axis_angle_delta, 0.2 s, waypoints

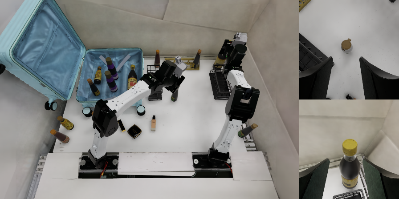R 626 -459 250, 97 -23 -2, -23 -97 -1, 62. L 377 -109 208, 53 -59 -61, -74 -67 0, 50. Camera -151 26 953, 50 0 -87, -1 -100 -1

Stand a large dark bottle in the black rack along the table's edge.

right position: 0.1 -0.9 -1.2; rotation: 0.20 0.94 -0.27 3.2; gripper: 6.3
left gripper: 5.0
